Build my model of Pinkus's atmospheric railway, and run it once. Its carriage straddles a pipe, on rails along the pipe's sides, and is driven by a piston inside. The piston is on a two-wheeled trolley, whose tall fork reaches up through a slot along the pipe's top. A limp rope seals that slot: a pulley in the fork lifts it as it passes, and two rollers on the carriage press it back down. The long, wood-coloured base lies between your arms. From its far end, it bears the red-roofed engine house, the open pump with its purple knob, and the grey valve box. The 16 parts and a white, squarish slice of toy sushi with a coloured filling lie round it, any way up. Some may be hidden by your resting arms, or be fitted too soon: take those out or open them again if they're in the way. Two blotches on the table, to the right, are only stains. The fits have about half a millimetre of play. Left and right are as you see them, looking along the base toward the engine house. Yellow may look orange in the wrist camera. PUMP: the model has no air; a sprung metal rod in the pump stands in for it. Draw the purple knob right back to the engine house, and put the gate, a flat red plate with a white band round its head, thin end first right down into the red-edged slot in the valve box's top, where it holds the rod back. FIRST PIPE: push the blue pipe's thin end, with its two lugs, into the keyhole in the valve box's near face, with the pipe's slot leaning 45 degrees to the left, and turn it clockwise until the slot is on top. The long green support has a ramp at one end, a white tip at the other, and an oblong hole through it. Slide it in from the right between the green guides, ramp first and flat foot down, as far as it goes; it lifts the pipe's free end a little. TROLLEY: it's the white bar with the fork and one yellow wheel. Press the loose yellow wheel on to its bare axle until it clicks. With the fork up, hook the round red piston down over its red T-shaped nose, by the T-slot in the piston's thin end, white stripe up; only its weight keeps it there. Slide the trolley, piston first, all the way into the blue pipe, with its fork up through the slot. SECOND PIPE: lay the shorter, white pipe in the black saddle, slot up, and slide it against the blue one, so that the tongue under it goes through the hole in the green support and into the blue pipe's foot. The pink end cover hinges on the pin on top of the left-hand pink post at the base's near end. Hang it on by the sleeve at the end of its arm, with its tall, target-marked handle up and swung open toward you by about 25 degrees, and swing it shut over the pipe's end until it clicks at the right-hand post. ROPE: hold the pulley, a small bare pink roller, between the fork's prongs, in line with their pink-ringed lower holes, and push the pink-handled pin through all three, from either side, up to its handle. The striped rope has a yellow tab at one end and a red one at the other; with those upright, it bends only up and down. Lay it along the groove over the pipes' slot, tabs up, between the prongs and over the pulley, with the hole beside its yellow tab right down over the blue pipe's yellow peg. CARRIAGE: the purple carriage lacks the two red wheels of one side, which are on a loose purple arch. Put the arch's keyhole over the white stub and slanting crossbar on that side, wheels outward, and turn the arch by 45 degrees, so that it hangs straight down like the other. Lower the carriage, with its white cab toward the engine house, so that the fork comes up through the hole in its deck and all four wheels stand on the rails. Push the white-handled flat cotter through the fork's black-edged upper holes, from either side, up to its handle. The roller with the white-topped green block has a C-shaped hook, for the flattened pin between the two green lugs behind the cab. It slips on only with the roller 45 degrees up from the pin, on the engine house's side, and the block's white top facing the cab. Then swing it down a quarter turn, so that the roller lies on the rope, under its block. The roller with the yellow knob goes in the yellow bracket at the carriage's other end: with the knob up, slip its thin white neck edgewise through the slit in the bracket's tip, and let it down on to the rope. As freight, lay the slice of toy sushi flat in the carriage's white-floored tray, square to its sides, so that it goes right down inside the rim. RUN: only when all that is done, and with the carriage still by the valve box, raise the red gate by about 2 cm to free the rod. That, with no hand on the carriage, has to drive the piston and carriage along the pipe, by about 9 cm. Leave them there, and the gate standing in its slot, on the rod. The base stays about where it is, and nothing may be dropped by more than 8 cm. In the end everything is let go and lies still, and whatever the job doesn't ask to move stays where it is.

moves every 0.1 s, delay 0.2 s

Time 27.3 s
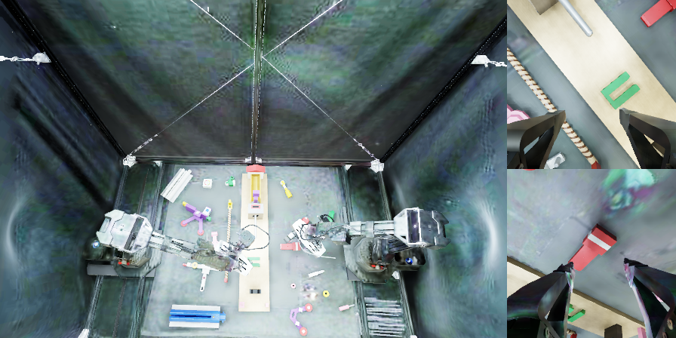C563 R551790311481598500558512419049 L492787299525594524423504563061

R509506500495521499500
R509506500495521499500
R509507500495521499500
R510507500495521499500
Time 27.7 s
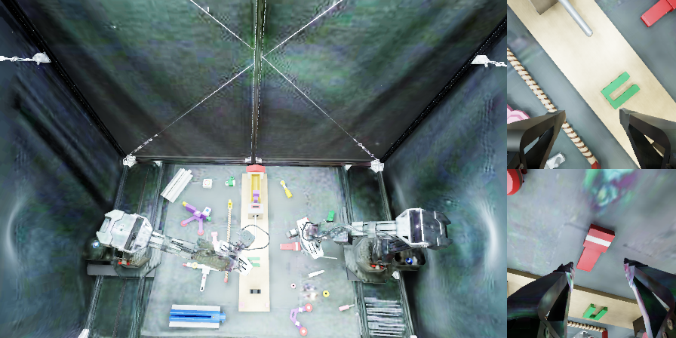C563 R551790311478598501534508406049 L492787299525594524423504563061

R509506500495521499500
R509506500495521499500
R509507500497513498500
R509507500498505498500
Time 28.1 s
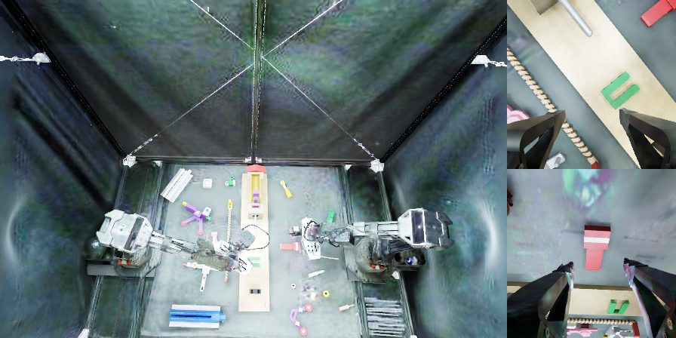C563 R551790312476597501507503400049 L492787299525594524423504563061

R509507500499501497500
R509507499499500497500
R509507500500500497500
R509507500500500497500
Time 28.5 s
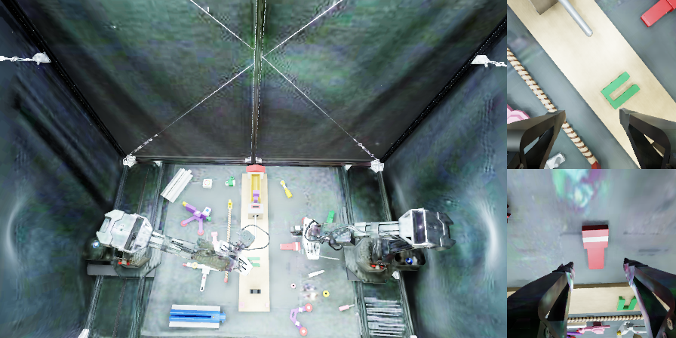C563 R551790311475597501499501400049 L492787299525594524423504563061

R507506500
R504504500
R503503500
R502502501
